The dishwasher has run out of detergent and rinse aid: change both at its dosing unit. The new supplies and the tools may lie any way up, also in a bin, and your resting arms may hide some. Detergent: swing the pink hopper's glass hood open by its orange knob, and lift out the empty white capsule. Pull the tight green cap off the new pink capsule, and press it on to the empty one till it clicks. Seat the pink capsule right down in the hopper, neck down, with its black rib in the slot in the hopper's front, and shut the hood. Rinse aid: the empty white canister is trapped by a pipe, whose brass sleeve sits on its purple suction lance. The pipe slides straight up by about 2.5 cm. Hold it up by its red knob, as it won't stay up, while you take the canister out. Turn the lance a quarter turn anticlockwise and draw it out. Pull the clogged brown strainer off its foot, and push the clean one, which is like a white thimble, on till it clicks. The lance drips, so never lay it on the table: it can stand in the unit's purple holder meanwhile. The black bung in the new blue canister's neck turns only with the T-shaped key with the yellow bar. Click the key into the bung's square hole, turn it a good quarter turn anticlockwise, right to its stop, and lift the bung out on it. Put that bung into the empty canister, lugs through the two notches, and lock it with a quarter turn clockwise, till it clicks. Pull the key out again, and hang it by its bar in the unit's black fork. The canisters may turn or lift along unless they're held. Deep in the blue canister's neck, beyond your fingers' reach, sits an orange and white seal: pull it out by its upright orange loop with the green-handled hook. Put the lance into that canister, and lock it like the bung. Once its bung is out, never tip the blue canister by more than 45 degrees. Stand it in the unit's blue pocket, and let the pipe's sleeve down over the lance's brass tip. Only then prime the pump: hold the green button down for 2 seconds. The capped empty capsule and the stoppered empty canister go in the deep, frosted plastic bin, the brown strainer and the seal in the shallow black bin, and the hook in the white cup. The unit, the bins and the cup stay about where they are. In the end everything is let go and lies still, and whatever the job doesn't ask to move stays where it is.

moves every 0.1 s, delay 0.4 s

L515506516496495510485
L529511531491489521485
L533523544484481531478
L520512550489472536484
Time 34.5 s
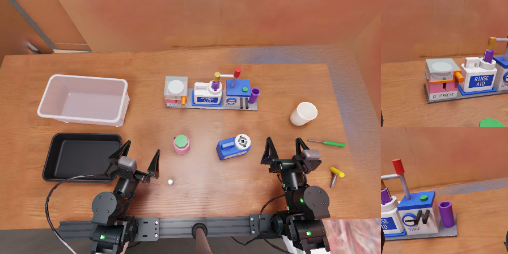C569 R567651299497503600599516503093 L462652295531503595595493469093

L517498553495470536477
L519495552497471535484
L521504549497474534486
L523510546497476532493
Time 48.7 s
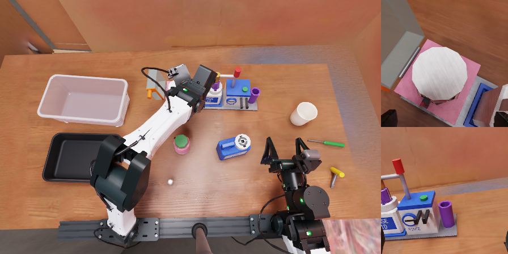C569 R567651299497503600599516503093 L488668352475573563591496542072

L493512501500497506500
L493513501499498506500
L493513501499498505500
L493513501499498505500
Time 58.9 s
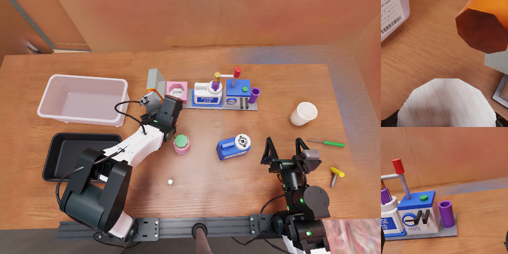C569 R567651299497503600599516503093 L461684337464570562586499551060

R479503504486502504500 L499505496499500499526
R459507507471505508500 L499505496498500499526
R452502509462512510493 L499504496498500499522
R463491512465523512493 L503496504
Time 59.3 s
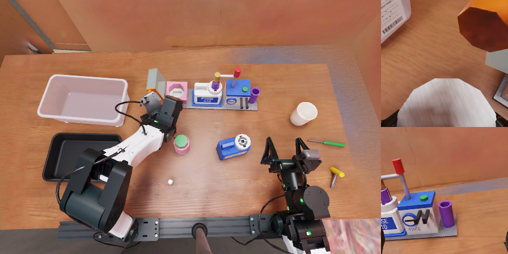C569 R567651299497503600599516503093 L461684337463570562586500551060

R463482515469526515493 L504494505502501498500
R456480516470526519500 L504494505503501498500
R447484515468523521494 L511481496503501497500
R438487514467520522500 L519469486504501497500
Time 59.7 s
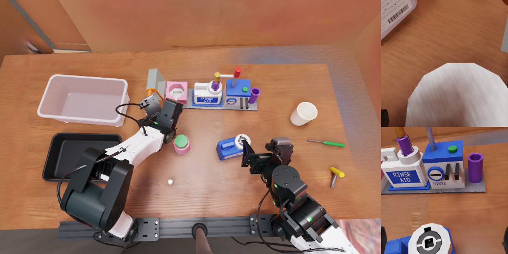C569 R549658300490544589599516504089 L459686334462571559586503551085

R432495511464517522494 L514456485505507496500
R430500508462515522500 L503446489507512494500
R429506507460514521500 L486442494504522495500
R429510506459514520500 L476442498500533497500
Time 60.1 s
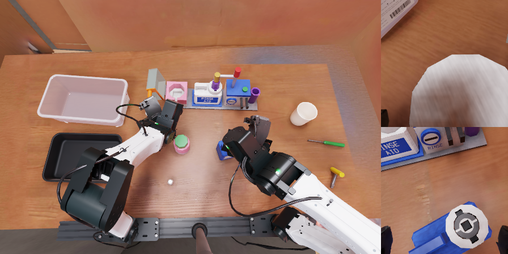C569 R535657304504579562596515474081 L460687332461573556586507550085

R429518506457514519500 L474441500498541499500
R429523505456513519500 L478442499497548500500
R442529501466510516500 L484441500498553499500
R454531497476508513500 L489431505503556496500
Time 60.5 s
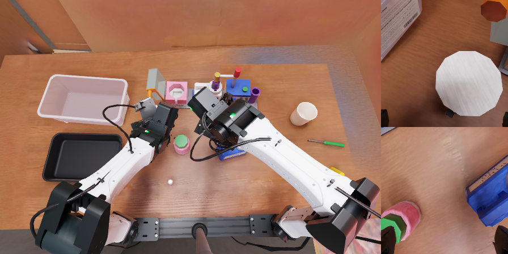C569 R517657306499596527589513457076 L460676326469573561590503543085

R474516493486506509500 L502439510509544496500
R485503496493504506500 L515452513513532496500
R492497498497503504500 L520468510511521497500
R494498500498502502500 L514472508510513497500
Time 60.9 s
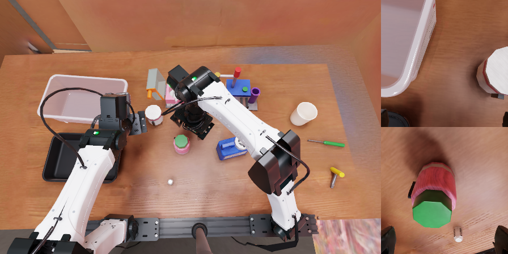C569 R495668309486597482582501443076 L442663322492583555600504508085

R496498501 L509472509510508498500
R496499502 L507473509509505498500
R497501502 L505473509509504498500
R497501502 L505473509509504498500
